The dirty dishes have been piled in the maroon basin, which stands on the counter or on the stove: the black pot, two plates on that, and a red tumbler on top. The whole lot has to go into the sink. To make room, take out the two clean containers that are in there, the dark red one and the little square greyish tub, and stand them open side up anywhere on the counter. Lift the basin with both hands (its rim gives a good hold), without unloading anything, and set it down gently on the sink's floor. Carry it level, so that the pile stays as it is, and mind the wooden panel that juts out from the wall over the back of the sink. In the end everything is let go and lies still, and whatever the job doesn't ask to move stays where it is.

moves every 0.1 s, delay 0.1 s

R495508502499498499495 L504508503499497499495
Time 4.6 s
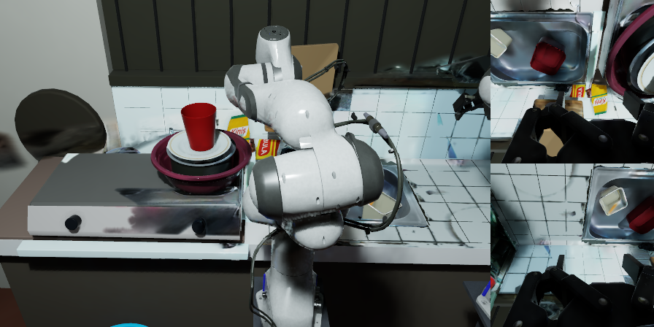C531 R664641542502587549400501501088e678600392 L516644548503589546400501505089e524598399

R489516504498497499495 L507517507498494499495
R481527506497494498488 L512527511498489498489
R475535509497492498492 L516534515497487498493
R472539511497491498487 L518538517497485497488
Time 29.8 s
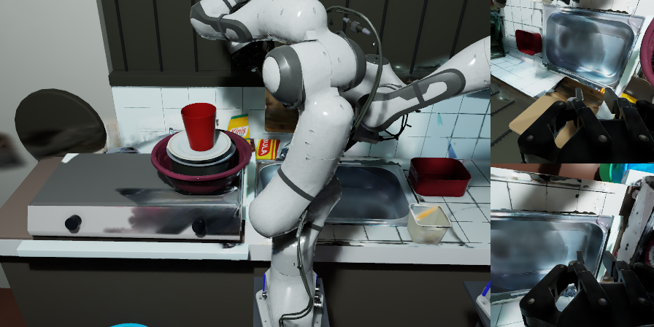C531 R556671541473595518404474493038e663574460 L512616579548586518414550490040e530572460

R482496505497500501500 L470509486498503502500
R481496506497501501500 L467509485498503502500
R480496506496501500500 L464510484498504503500
R483496505496501500500 L469509485498504502500
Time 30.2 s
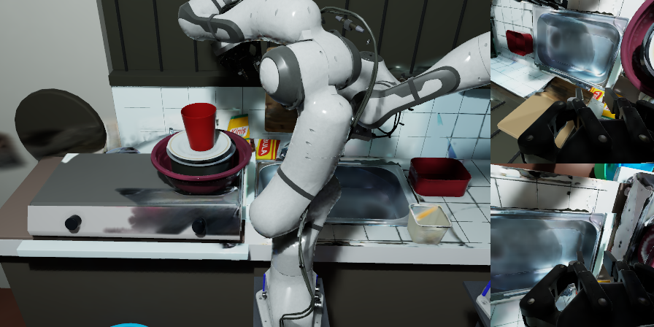C531 R551670543471594518404472493038e661574465 L501618576544588518412546490040e528572461

R481496504496500500500 L466510484498503502500
R480496505496500500500 L464510484498503502500
R482497503496500500500 L469509485498503502500
R481497503496501500500 L467509485499503502500
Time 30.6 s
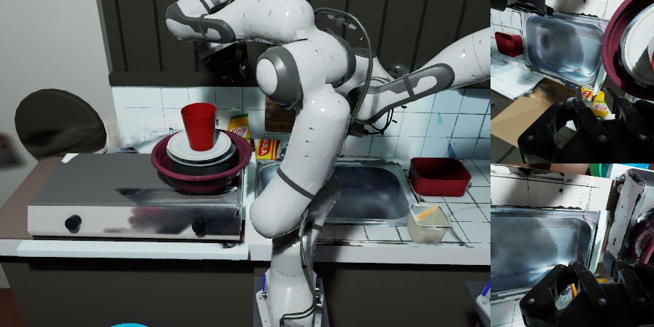C531 R546668545470594518405470494038e660575469 L489620573541590517410543490040e526572462

R479497503496501500500 L465508484499504502500
R481498502496501499500 L469507486499504502500
R479497502496500499500 L466507486498503502500
R478497504496500499500 L464507485498503502500
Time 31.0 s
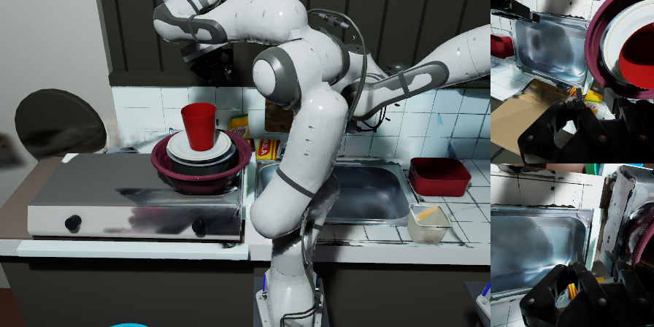C531 R541666547468593517405469495038e658577474 L478622570537591517408539491040e524572463

R481498503496500499500 L469507487498503501500
R480499504496501499500 L466506486499503501500
R480499505496501499500 L463506485499503502500
R482499504496501499500 L468505486498504502500
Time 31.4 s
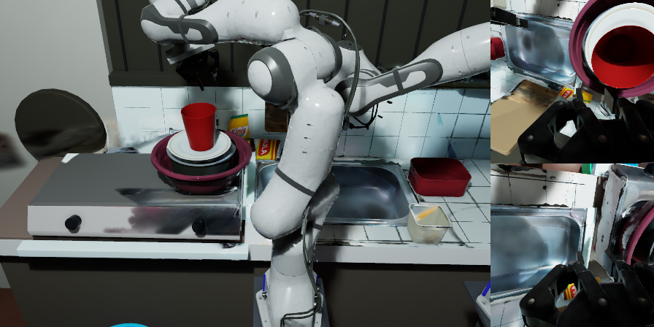C531 R536664548467593516405468496038e657579478 L469623567534592517407536491040e521572465

R481499505496501499500 L465505486498503502500
R480499506496501499500 L463506486499503502500
R482500505496501499500 L469505488499503501500
R480500505496501499500 L465507487499503501500
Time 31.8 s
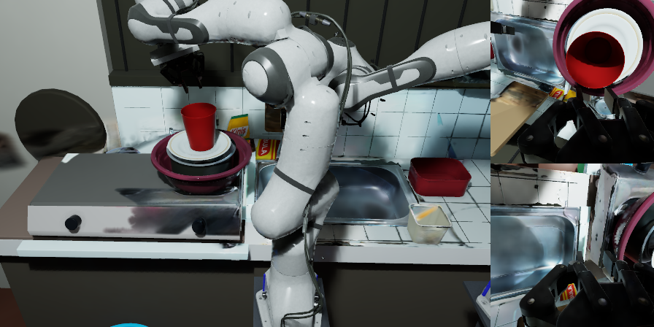C531 R530662550466593514406466498038e654581483 L455624564530594517406532491040e518573467

R479500506496501499500 L463507486499504502500
R482500505497501498500 L468507488499504502500
R481500505497501498500 L465509488499503502500
R479500505497501498500 L463510488499503502500
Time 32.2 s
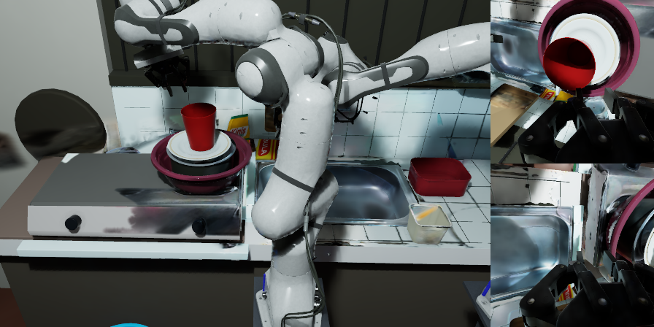C531 R525661552465593513406465499038e651584487 L444625560527595517404528492040e514573469

R482501505497501499500 L468510490499503502500
R480502505496501499500 L465515490499503502500
R479503506496501498500 L463519491499503502500
R482504505497501498500 L469518492500503502500
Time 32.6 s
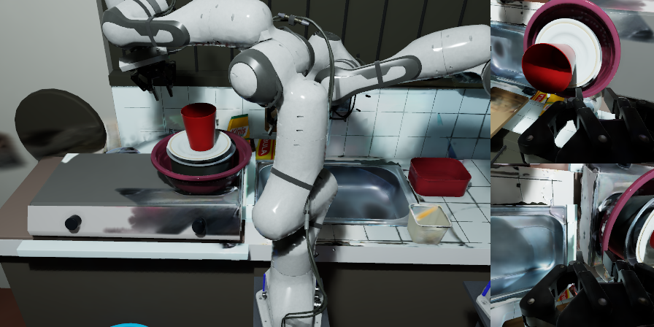C531 R519659554464592512407464501038e648587490 L434628557524596516403525492040e510574472

R480505505497501498500 L470525494499504501500
R479505505497501498500 L472531496499505501500
R481506504497501497500 L477531497499505500500
R481509504497501497500 L481537500499505499500
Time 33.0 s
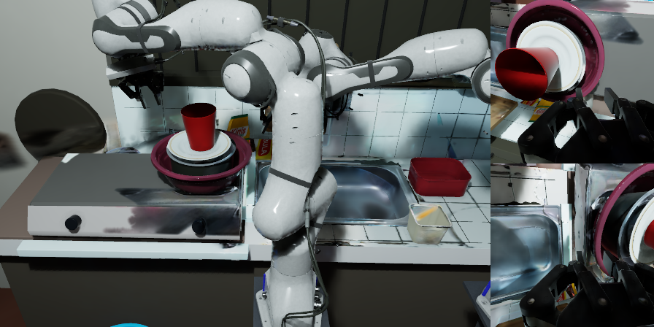C531 R514659556463592511407463502038e644591493 L424634556521597515403522494040e506576475

R480512504497500497500 L485542502498505498500
R484512502498500497500 L490535502498505498500
R484514502498500497500 L495539504498505497500
R484515502498500497500 L499542505498505497500
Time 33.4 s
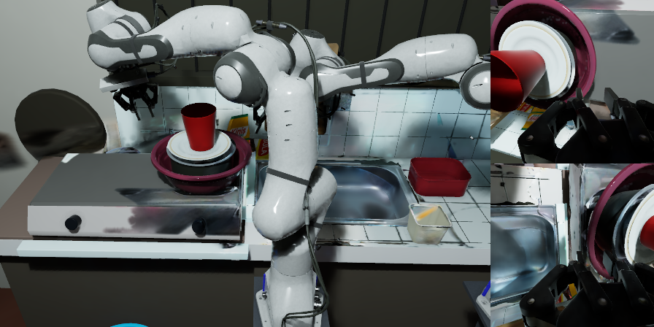C531 R509660557464593510407463503038e640595496 L420644557522597513403522496040e502578478

R487513501498500496500 L501536504499505497500
R489515501498500496500 L504536505498505497500
R491515500498500496500 L505534505498505497500
R493516499499500496500 L506532505499505497500
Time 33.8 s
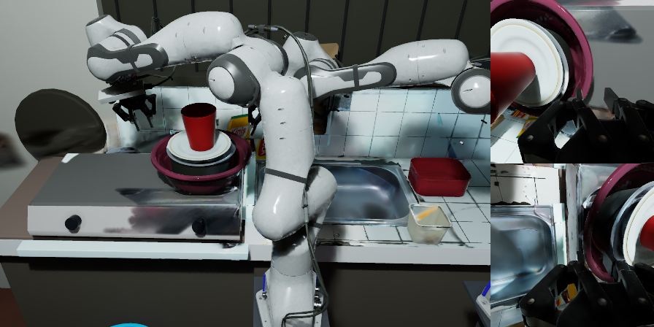C531 R505662558464593509407464503038e636600498 L417655559524597510403524498040e498580482

R495515498499500496500 L506527504499504498500
R497514497499500496500 L507524503499504498500
R498513497499500496500 L507520502499504498500
R498512497499500496500 L507517501500504498500
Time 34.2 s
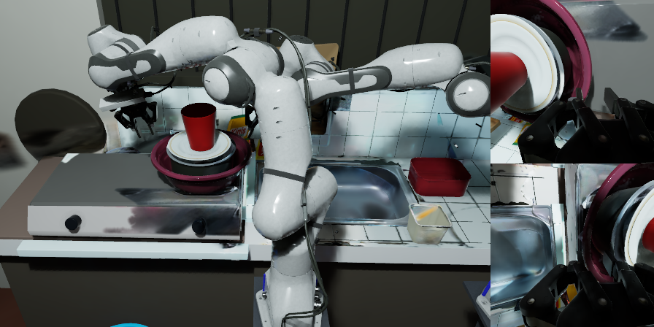C531 R504665559465593509407464504038e634602499 L417661561525596508403525500040e496582484

R499511497499499496500 L507516500500503498500
R499511497499499496500 L507515500500503498500
R499511497500499496500 L507515500500503497500
R499512497500499496500 L508515500500503497500
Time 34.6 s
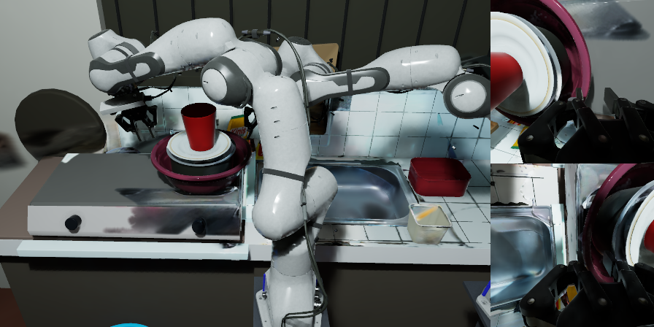C531 R503666559465593508407465504038e633603499 L417665562526596507403526501040e494583486

R499511496500499496500 L507513500500503498500
R500509496499500496500 L507510500500503498500
R501508496499500497500 L508507500500502498500
R501507497499500497500 L508505499
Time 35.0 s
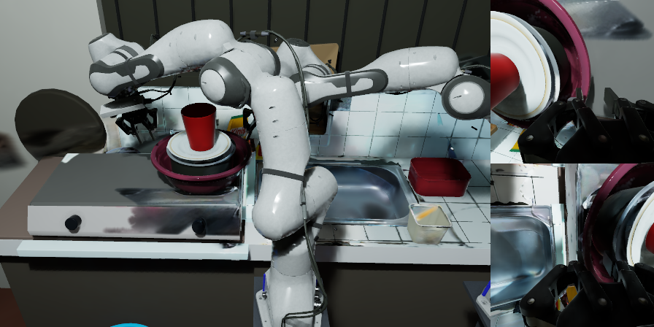C531 R502667559466593509406465503038e632604499 L417667562527596506404527501040e494584487

R502507497500500497500 L507504499
R502507496499500497500 L507504499
R501506496 L507504498
R500504497 L505503497
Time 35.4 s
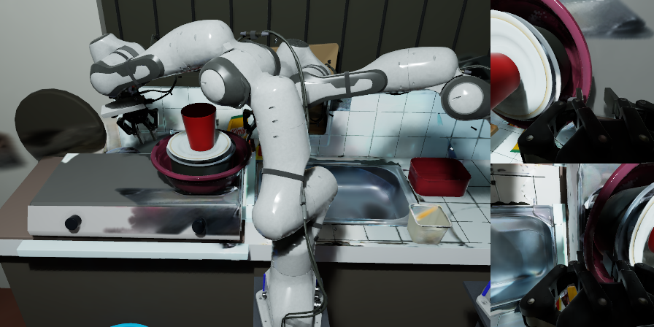C531 R503668558467594509406467504038e632604499 L418668562527596506404527502040e494584487

R499502498 L503502497
L501500497
L500498497
L501498499
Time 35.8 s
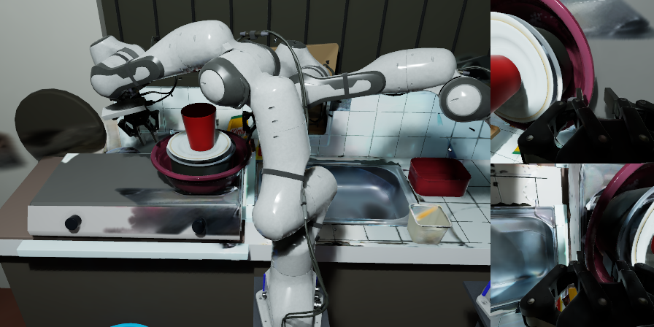C531 R502669558468594508405468504038e631605499 L419669562528596505404528503040e493584487

L501498500
L502498500
L502498500
L501498500
L501498499
hold
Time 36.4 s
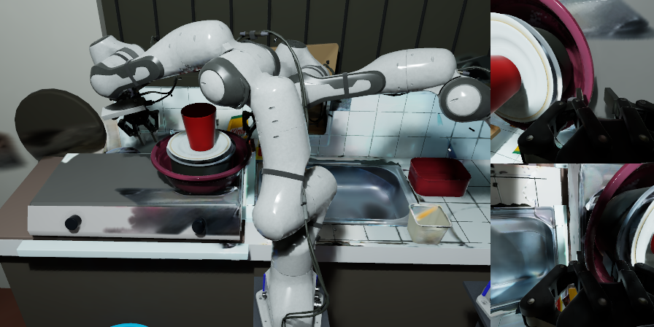C531 R502669558468594508405468504038e631605499 L418669562528596506404528503040e493584486

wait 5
R498507500 L502507499
R495514499 L504515498
R491524499 L506524498
R488530499 L506530500
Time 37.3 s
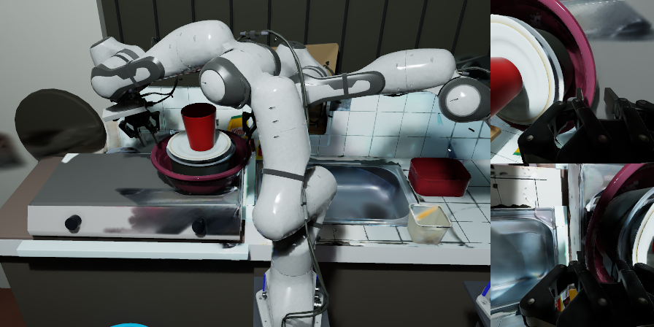C531 R502671558469595507405468504038e630606499 L420670561529596505404529503040e494583486

R486530501 L506530502
R485528503 L507528503
R487519504503500502500 L505520505
R489512505503500502500 L504514505
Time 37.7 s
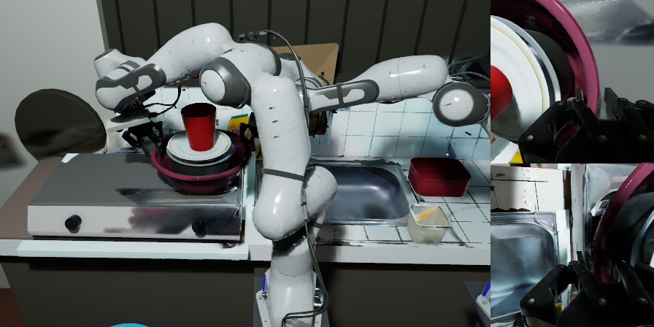C531 R500680556469595505405469504038e628609500 L422679559529595504404529502040e494583486

R491505506503500501500 L501507506502501502500
R493501506503500501500 L500503506503501502500
R494499506503500501500 L499501506502501502500
R495499505503500501500 L499500506
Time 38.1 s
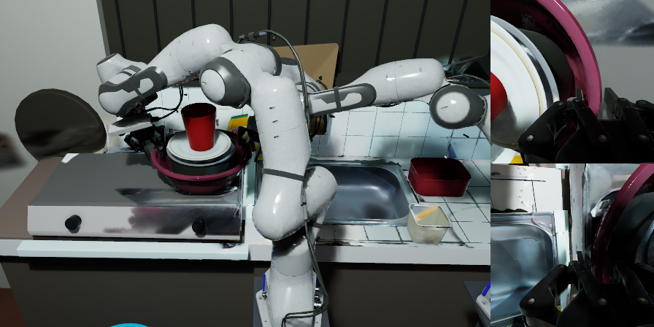C531 R499682556469595505405469504038e627611500 L422681559529596504404529502040e494583486

R495500505503500501462 L500501506502500501460
R495501504503500501462 L500502506502500501460
R495502504503500501465 L500502505502500501463
R496502503503500500475 L500501503502500500474
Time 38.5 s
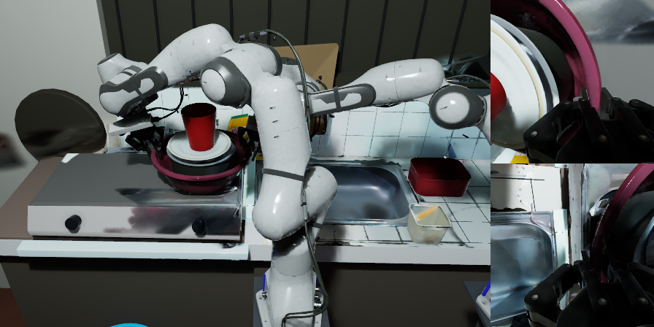C531 R498682557468595506405468504022e627611500 L422681560528596505404528503023e494583486

R499503503502500500480 L500501503501500500480
R499503503502500500480 L500501503501500500480
R499499503502500500480 L500497503501500500480
R499495503 L500493503
R499489503 L501487503
R499484503 L501481503
R499479503 L501477503
R499476502 L501474503
R499476502 L501474502
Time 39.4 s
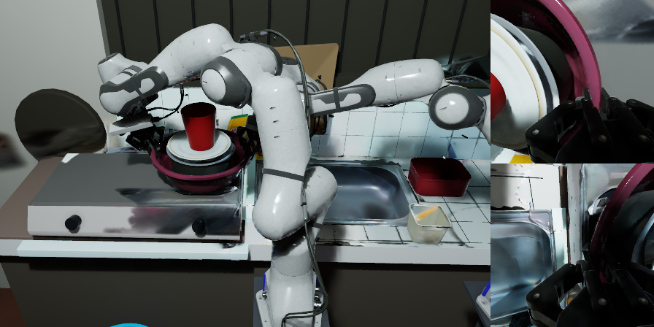C531 R498681557468595507405468504019e626611500 L422681560528596505404528503020e494583486

R499478501 L501476501
R499480500 L501479501
R499482500 L501481501
R499483500 L501483500
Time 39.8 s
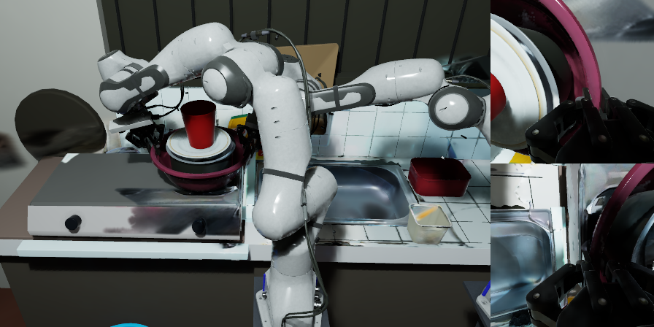C531 R498679558468595507405468504019e626611500 L422679561527596506404527503020e495582485

R500485500 L502484500
R500488500 L502488500
R501493499 L503494499
R502497499 L504498499
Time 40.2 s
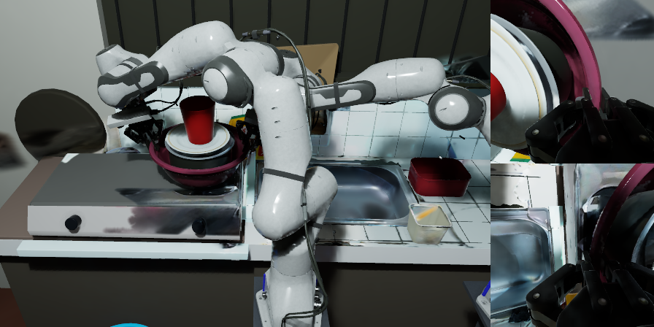C531 R497676558468594508405468504019e626611499 L421675561527596506404527504020e495582485

R502500499 L504502498
R502501499 L503502499
R501501499 L503502499
L503502500
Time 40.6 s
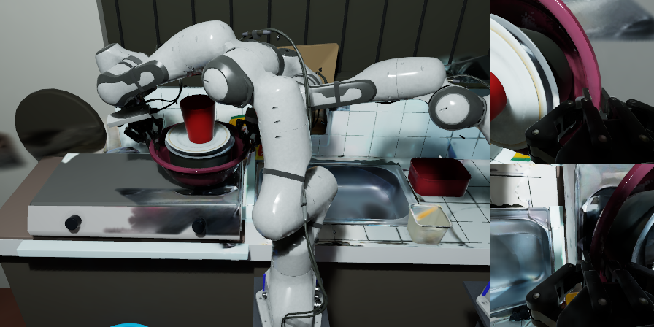C531 R497675558468595508405468504019e626611499 L422674561528596506404528503020e496582485

L503502500
L503502500
R507501500 L508502501
R512501500 L514502502
R523501502 L525502503
R532500502 L534501504
R541500503 L543500504
R547499502 L549499504
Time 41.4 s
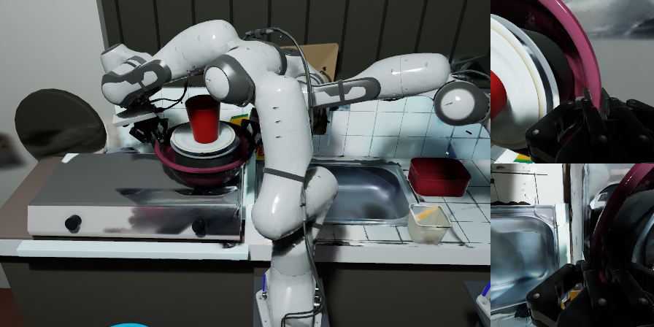C531 R503675560470595509405469504019e630607499 L427675562529596504404529503020e497581485

R550499500 L552499504
R552499499 L554500504
R552499498 L554500503503500502490
R552499497 L553500503503500502490
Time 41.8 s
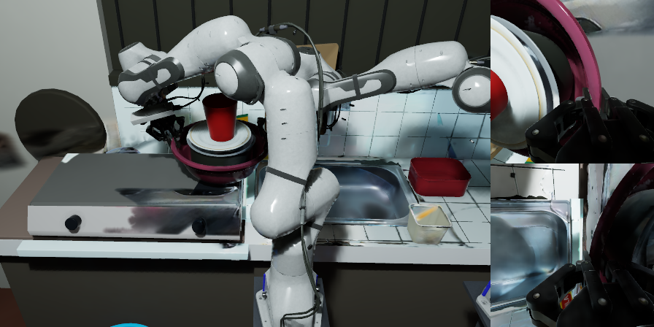C531 R516675562470595509405470503019e639598499 L440674564530595503405530502020e504578481

R551498497 L553500504503500502490
R550498498 L552500504503500502490
R550497498 L551499505503500502490
R549497499 L551499506503500502490
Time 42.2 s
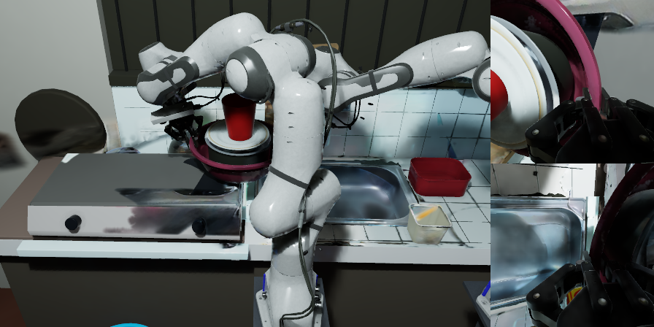C531 R531675564470595508405470503019e649590495 L455675565530595503405530502020e511575477

R549497499 L550499506503500503490
R548497500 L550498507503500503490
R548496500 L549498507504500503490
R547495500 L549498508504500503490
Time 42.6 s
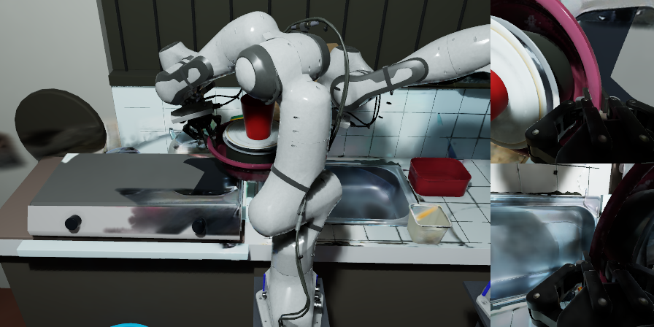C531 R545676565470595507405470503019e656584489 L470675566530595502405530502020e516573472

R546496500 L548499508504500503490
R546498501501501503490 L547500508504500503490
R545501501501501503490 L546504509504500503490
R544504502501501503490 L545507510504500503490
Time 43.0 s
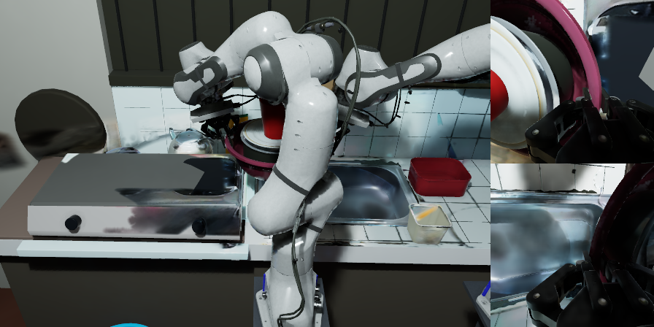C531 R560676566470595507405470503019e661579483 L484675567530595502405530502020e521572468

R542509503501501503490 L544512510504500503490
R541513504501501503490 L542515511505500503490
R538517505501501503490 L540520512505500503490
R536520505501501503490 L538522512505500503490
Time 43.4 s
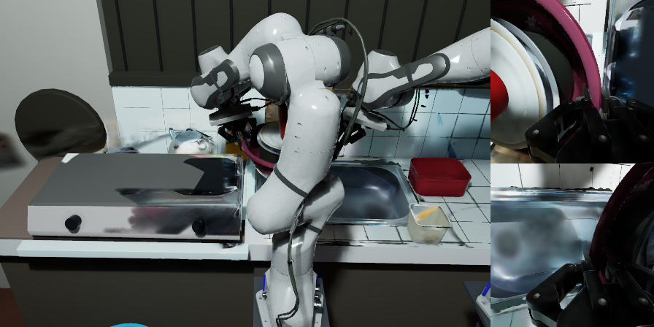C531 R573680567470595507405470503019e664577478 L498680569530595502405530502020e524572466

R534522505501501503490 L536525512505500503490
R533523506501501503490 L534526513505500503490
R532524506501501503490 L533527514505500503490
R532524507501501503490 L533528515504501502490
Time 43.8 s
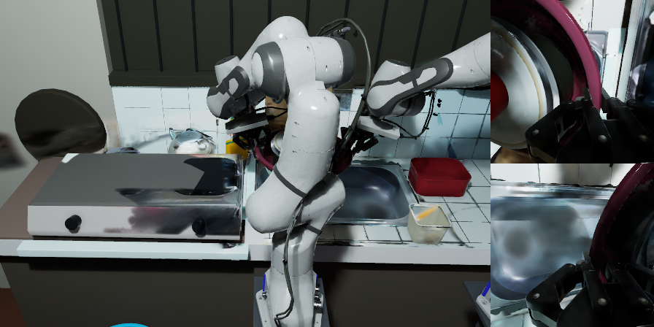C531 R585689569470595507405470503019e666576477 L509687570530595502405530502020e525572467

R532525507501502503490 L533529516504501502490
R531525508501502503490 L533530517504501502490
R530526511501501503490 L532531519504500502490
R529527513501501503490 L531532520504500502490
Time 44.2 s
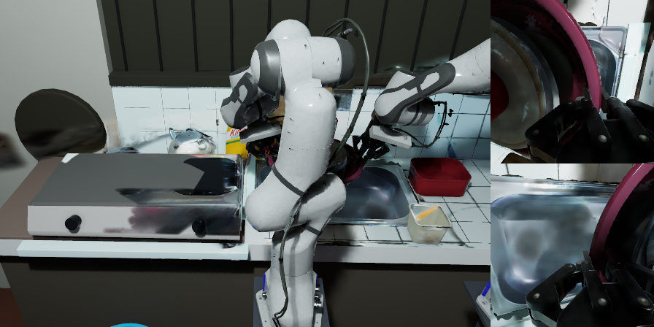C531 R596697569470595507405470503019e667577478 L520696571530595502405530502020e526573470

R526528520501501503490 L528532526505500503490
R523528524501501503490 L525532531505500503490
R518526529501501503490 L520529535505500503490
R514523533501501503490 L515527539504500502490
